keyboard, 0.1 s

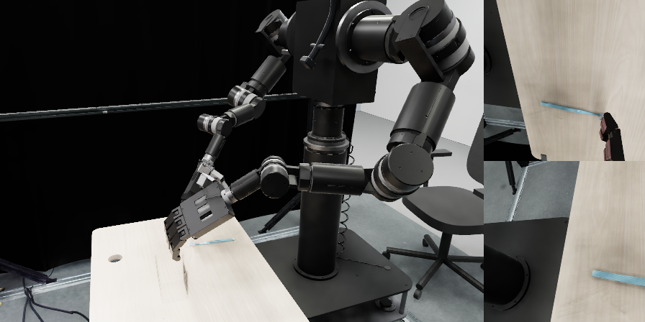R -79 625 1231, 29 29 -91, -21 95 24, 117, tips -38 84 167, 68 210 227, 64 238 202, 64 257 170. L -113 560 1039, -53 7 84, 23 -94 23, 117, tips -34 -90 165, 53 -218 212, 49 -244 186, 47 -262 154. Camera 804, 0 34 94, 100 0 0

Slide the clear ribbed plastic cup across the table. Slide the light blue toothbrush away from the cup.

R> d2 f1 s1 q1 L> d1 f2 w1
